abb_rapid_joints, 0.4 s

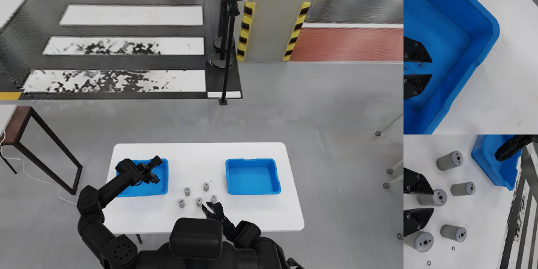R joints 15 -39 34 -129 -29 34 -17, 353 -50 101, 70 44 -57, 53 -85 -1, 21. L joints -65 48 -83 -81 49 48 -23, 529 245 68, 24 -29 -93, -78 -63 -1, 19. Camera -91 -1 1458, 56 -2 -83, -1 -100 1
T_ROB_R: MoveAbsJ [14.8,-38.7,33.6,-129.2,-28.9,33.6,-17.4], vmax, fine, tool0;
T_ROB_R: g_MoveTo 20.7;
T_ROB_L: MoveAbsJ [-64.8,47.8,-83.4,-81.2,49.2,47.6,-23.3], vmax, fine, tool0;
T_ROB_L: g_MoveTo 19.1;

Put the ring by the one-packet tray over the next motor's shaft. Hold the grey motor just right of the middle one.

T_ROB_R: MoveAbsJ [6.9,-42.2,31.0,-129.4,-34.3,42.8,-9.7], vmax, fine, tool0;
T_ROB_R: g_MoveTo 18.7;
T_ROB_L: MoveAbsJ [-65.8,51.6,-82.7,-89.4,49.5,45.1,-24.2], vmax, fine, tool0;
T_ROB_L: g_MoveTo 20.1;
